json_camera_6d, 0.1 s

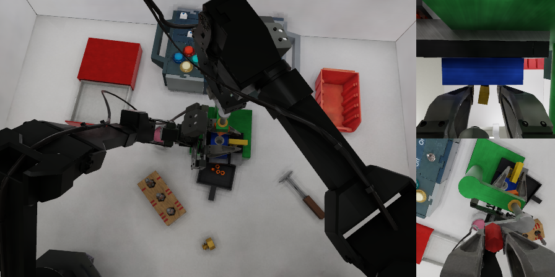R 14 -91 554, -1 29 96, 34 90 -27, 17. L 67 7 720, 96 12 25, 4 -95 30, 33. Camera 774, 1 -29 -96
{"right": {"position": [0.014, -0.091, 0.554], "rotation": [0.941, -0.320, 0.111, 0.339, 0.901, -0.271], "gripper": 0.017}, "left": {"position": [0.067, 0.007, 0.720], "rotation": [-0.271, 0.274, 0.923, 0.044, -0.954, 0.296], "gripper": 0.033}}

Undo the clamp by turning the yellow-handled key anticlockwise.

{"right": {"position": [0.015, -0.092, 0.555], "rotation": [0.940, -0.322, 0.114, 0.342, 0.901, -0.266], "gripper": 0.000}, "left": {"position": [0.067, 0.007, 0.720], "rotation": [-0.271, 0.274, 0.923, 0.044, -0.954, 0.296], "gripper": 0.029}}
